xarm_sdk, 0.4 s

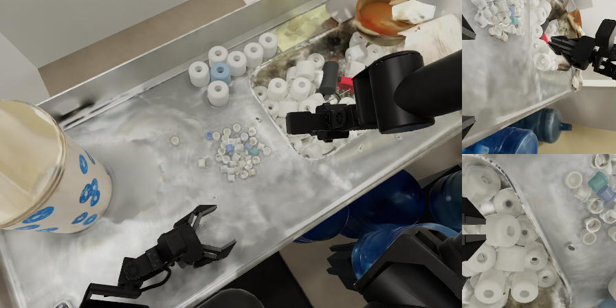R 337 -422 177, 40 -1 -92, 83 -42 37, 11. L 237 -96 197, -2 -93 -36, -100 2 -1, 79. Camera 170 -73 880, 28 -17 -94, -52 -85 0
right.set_servo_cartesian([337.4, -421.7, 177.2, 158.2, -9.0, 67.1])
right.set_gripper_position(90)
left.set_servo_cartesian([236.5, -96.5, 196.5, -178.6, -69.0, -92.7])
left.set_gripper_position(632)

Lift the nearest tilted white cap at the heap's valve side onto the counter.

right.set_servo_cartesian([337.4, -421.5, 177.2, 158.2, -8.9, 67.1])
right.set_gripper_position(84)
left.set_servo_cartesian([233.9, -91.8, 191.2, -179.4, -69.8, -92.0])
left.set_gripper_position(639)
